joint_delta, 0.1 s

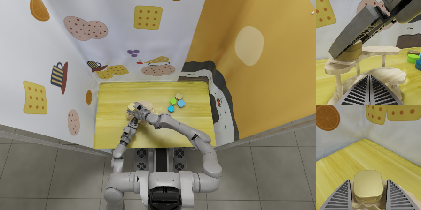R joints -32 -14 -59 -107 67 -57 -37, 511 238 141, 51 58 -64, 75 -66 0, 79. L joints 113 7 -10 -119 -6 0 -23, 450 208 78, 91 -31 -26, -32 -95 0, 0. Camera 71 33 1398, 34 0 -94, 1 -100 0

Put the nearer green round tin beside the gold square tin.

R499502500499502494494502 L501500500500500502500500
